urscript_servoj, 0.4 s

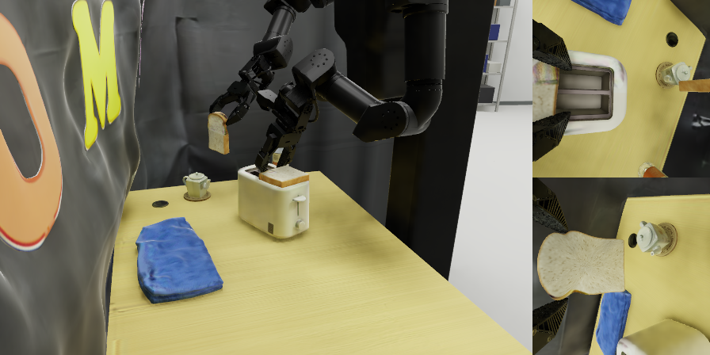R joints 22 -89 26 -129 111 2 23, 382 -267 266, 71 30 -64, -39 92 0, 89. L joints -7 13 -60 -124 -44 87 -53, 261 -53 168, 17 -38 -91, -92 -40 -1, 60. Camera 613 1130 618, -26 -90 -36, -96 28 0
servoj([0.3777, -1.5516, 0.4464, -2.2542, 1.9364, 0.0303, 0.3958]) # right
rq_move(16) # right
servoj([-0.1175, 0.2312, -1.0481, -2.1617, -0.7599, 1.5215, -0.9211]) # left
rq_move(92) # left

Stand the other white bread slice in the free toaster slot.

rq_move(20) # right
servoj([-0.0043, 0.3142, -0.9904, -2.2536, -0.8655, 1.4602, -1.0071]) # left
rq_move(94) # left
